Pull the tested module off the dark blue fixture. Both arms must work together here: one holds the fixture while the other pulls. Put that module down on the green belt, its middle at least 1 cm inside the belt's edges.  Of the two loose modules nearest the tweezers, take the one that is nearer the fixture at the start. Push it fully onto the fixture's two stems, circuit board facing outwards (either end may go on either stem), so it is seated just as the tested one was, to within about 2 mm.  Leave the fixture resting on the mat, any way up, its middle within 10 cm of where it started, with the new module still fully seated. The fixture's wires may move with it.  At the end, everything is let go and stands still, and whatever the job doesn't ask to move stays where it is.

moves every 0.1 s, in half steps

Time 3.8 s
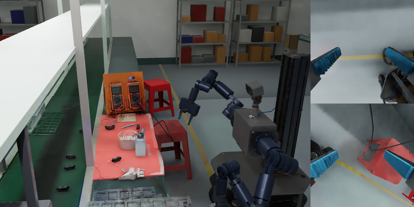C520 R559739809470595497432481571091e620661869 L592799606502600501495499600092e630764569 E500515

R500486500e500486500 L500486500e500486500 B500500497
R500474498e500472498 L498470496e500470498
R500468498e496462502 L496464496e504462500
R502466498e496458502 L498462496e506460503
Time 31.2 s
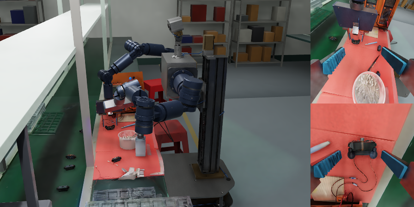C520 R432704713501600497403500476079e475590755 L448663673484561577595489528075e493610552 E500515

R500518502 L434504525492510523500
R500514502 L458502517495506514500
R500508500500500502460 L481500506498504506500
R500502500500500502460 L496500502
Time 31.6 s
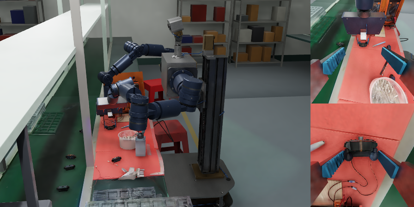C520 R432707713500600497403499477064e474592756 L440663676482563576597499524074e488609557 E500515

R500498500500500500460
R498498500500500500460
R500500500500500500460
hold
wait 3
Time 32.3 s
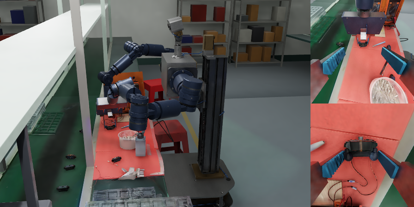C520 R432707713500600497403499477064e474591756 L440663676482563576597499524074e488609557 E500515

R500482500 L500504504
R500466500498500500490 L499508510
R501452486476500494490 L497514518
R504442472457500490490 L494518524
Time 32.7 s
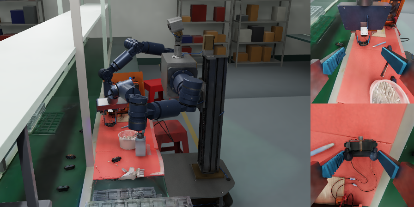C520 R433700711503599486403500475063e472585762 L439665679482563576597499524074e486610559 E500515

R500444470449504490490 L493526534
R503452468447504488490e440474617 L491532539
R503456470449502486490 L491536541
R502456472449502486490 L490536543
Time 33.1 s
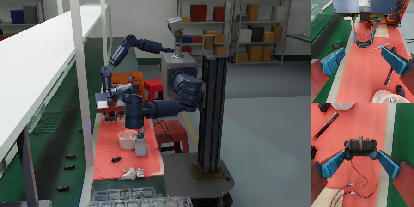C520 R434689704512586450403499475063e462580783 L437672687482563576597499524074e481611566 E500515

R502468480461504491490 L493528538
R501480488474504494490 L495522530
R501490492488500495490 L496516520
L497512512
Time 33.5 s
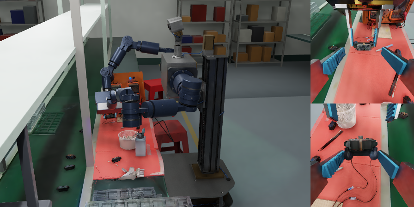C520 R434686701514576436403499477063e456584795 L436677692482563576597499524074e477612571 E500515

L500504506
hold
hold
hold
L497504508
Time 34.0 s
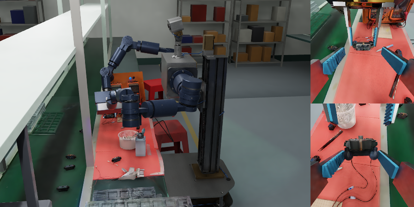C520 R434685701514576436403499477063e456584795 L436677693482563576597499524074e477612572 E500515

L497508516500500502500
L496512522
L496516524
L496516522
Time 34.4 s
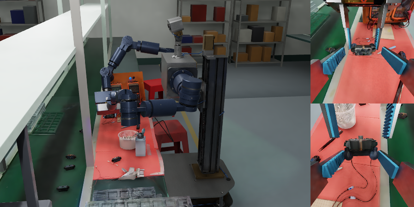C520 R434685701514576436403499477063e456584795 L435680697481563576597500524074e475613576 E500515

L497514518
L497506508500500502460
L500500502500500502460
L500500500500500500460
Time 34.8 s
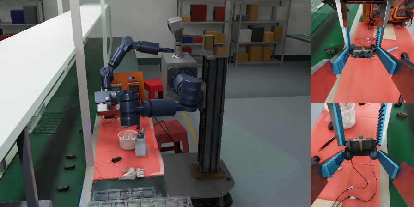C520 R433685701514576436403499477063e456584795 L434681699481562576597500524055e474613578 E500515

L500500500498500500460
L500500500498500500460
L500500500500500500460
L500494494
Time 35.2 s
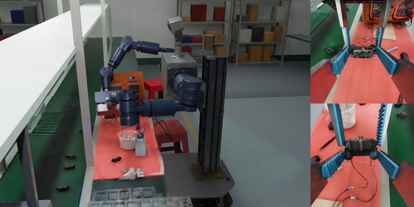C520 R434686701514576436403499477063e456584795 L434681699481563576597500524055e474613578 E500515

L503490488
L504484480
L506480476
L506482480
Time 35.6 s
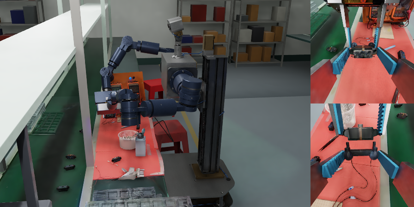C520 R434685701514576436403499477063e456584795 L435678695481563575597500524055e476612574 E500515

L503486482
L501492490
hold
hold
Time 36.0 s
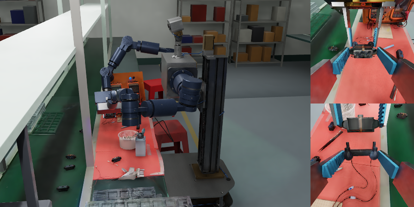C520 R434685701514576436403499477063e456584795 L436677693481563575597500524055e477611572 E500515

hold
L503488488
L506478476
L477490460489484489490
L448506450478466476490
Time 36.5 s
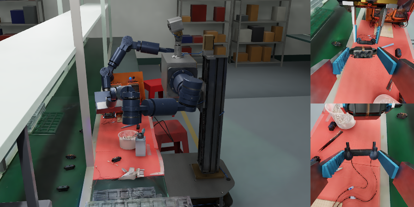C520 R434685701515576436403499477063e456584795 L433675687479568570594495533055e478607572 E500515

L425524458472456474490
L412540467470448473490
L410544472470444475490
L410544472470444477490
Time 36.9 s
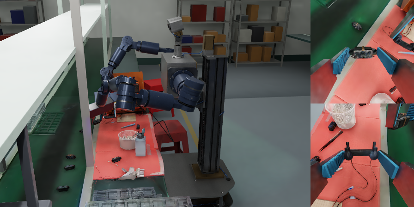C520 R434685701515576436403499477063e456584795 L414684679472586543572489569055e473598589 E500515

L410552474469442481490
L414560475471440486490
L441576483479458492490
L468592493488476497490
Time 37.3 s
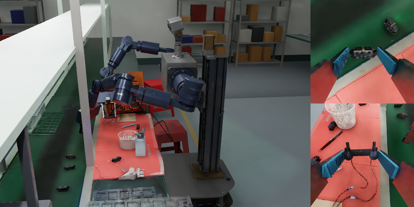C520 R434685701514576436403499477063e456584795 L398697674468593516542498591055e469602613 E500515

L486574497494488498490
L498548500
L502532500
L500522500
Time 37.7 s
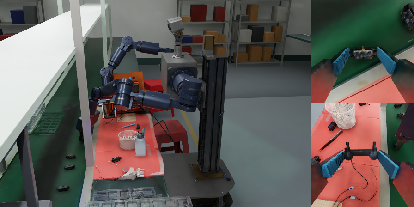C520 R434685701514576436403499477063e456584795 L397708673469594514539499592055e468609618 E500515

L500512502
hold
hold
hold
hold
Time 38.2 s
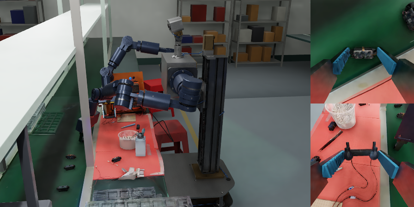C520 R434685701514576436403499477063e456584795 L397708674469594514539499592055e468610618 E500515

L500500500500500500519
L500500500500500500519
L500500498500500500512
hold
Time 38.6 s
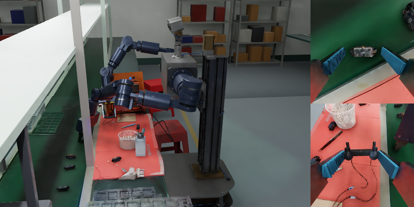C520 R434685701514576436403499477063e456584795 L397708674469594514539499592074e468610618 E500515

hold
hold
L506484499
L510468497
L529440492498504502500
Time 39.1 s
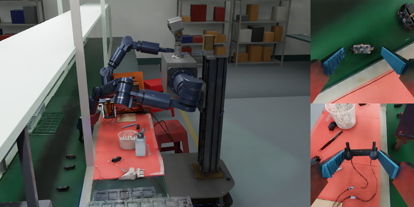C520 R434685701514576436403499477063e456584795 L400704673469594514539500592073e468606616 E500515

L547422490498508502500
L575432496492522501500
L604452503488534501500
L616466506486538501500
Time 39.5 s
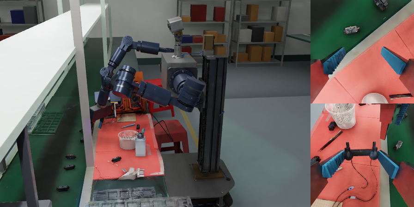C520 R434685701514576436403499477063e456584795 L418693674471595513556506583073e472590609 E500515

L614472505486540501500
L618476508486540501500
L618476508486540501500
L609480515484550501500
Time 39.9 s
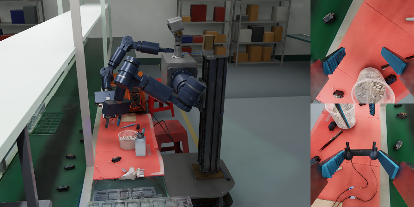C520 R434685701514576436403499477063e456584795 L443688675475596511579513560073e476580608 E500515

L601484522484558501500
L580490531482562499500
L557496535482566499500
L543500540484564499500
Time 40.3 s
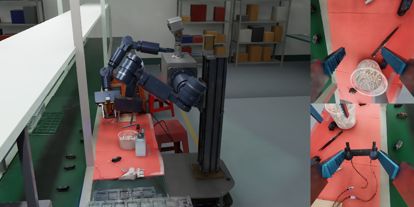C520 R434685701514576436403499477063e456584795 L459686682480598509597518514073e477579614 E500515

L535504541484564499500
L531506541484566497500
L529506541484566495500
L527506540486566495500
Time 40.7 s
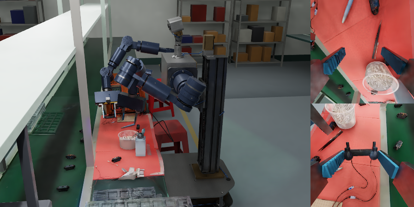C520 R434685701514576436403499477063e456584795 L465687690486599506591515462073e476584622 E500515

L527506542488566495500
L527506542488566495500
L529506543490566495500
L527506542491566493500
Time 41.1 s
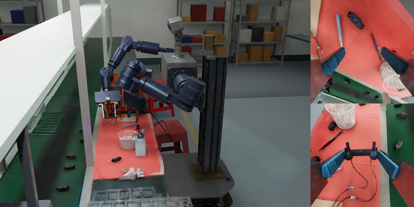C520 R434685701514576436403499477063e456584795 L470688699492600504561508421073e475590631 E500515

L527506540491566493500
L529510543493566493500
L526514544495566494500
L523532542497558494500
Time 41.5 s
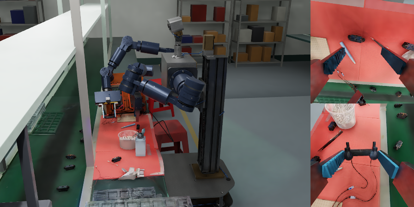C520 R434685701514576436403499477063e456584795 L475691709498600501515501401073e477598641 E500515

L519548540497548494500
L512548525498524496500
L505542512
L500522506
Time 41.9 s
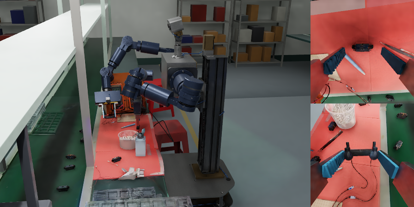C520 R434685701514576436403499477063e456584795 L477700713500600500500500400073e478605646 E500515

L500504502
hold
hold
L500512500
L500526502
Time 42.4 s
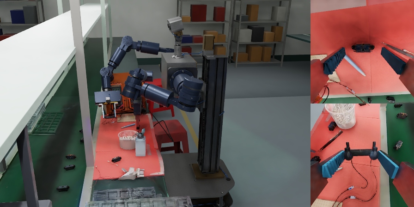C520 R434685701514576436403499477063e456584795 L477702713500600500500500400073e478606647 E500515

L500532502
L500532502
L500518500500500500460
L500504500500500500460
